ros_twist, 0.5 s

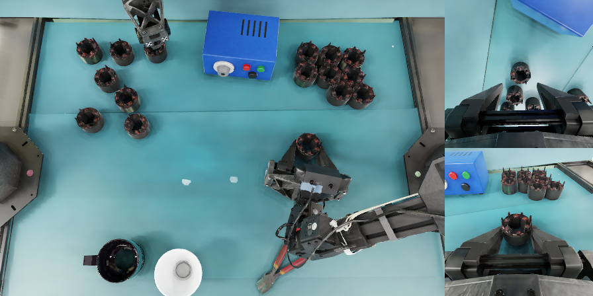R 61 -171 22, 93 -19 -31, -20 -98 0, 44. L 294 145 86, 3 -3 -100, -94 -33 -2, 63. Camera -129 3 677, 28 0 -96, 0 -100 0

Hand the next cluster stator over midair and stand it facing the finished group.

right_twist: {linear: {x: 0.000, y: 0.001, z: 0.000}, angular: {x: -0.01, y: 0.00, z: -0.01}}
right_gripper: {position: 0.021}
left_twist: {linear: {x: 0.000, y: 0.000, z: 0.001}, angular: {x: 0.01, y: 0.00, z: 0.00}}
left_gripper: {position: 0.064}
